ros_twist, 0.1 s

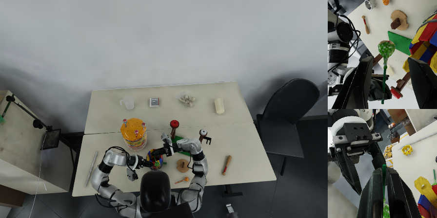R 239 23 254, -19 97 -13, 78 7 -62, 3. L 198 43 229, 5 -75 -66, 50 59 -63, 39. Camera -106 -13 1159, 57 -3 -82, -5 -100 0

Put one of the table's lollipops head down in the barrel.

right_twist: {linear: {x: 0.022, y: 0.013, z: -0.027}, angular: {x: -0.26, y: -0.45, z: -0.45}}
right_gripper: {position: 0.000}
left_twist: {linear: {x: 0.001, y: 0.099, z: -0.060}, angular: {x: 0.10, y: 0.45, z: 0.51}}
left_gripper: {position: 0.045}
